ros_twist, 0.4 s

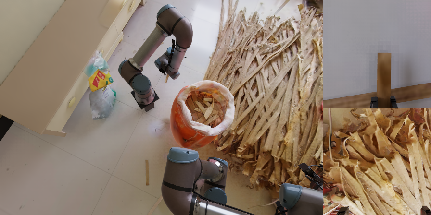R 377 -457 727, 49 -2 -87, -1 100 -3, 87. L 360 578 40, 0 0 -100, -87 -48 0, 17. Camera -113 -28 1490, 14 22 -97, 85 -53 0

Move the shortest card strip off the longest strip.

right_twist: {linear: {x: 0.000, y: 0.000, z: 0.000}, angular: {x: 0.00, y: 0.00, z: 0.00}}
right_gripper: {position: 0.087}
left_twist: {linear: {x: 0.000, y: 0.000, z: -0.001}, angular: {x: 0.00, y: 0.00, z: 0.00}}
left_gripper: {position: 0.000}
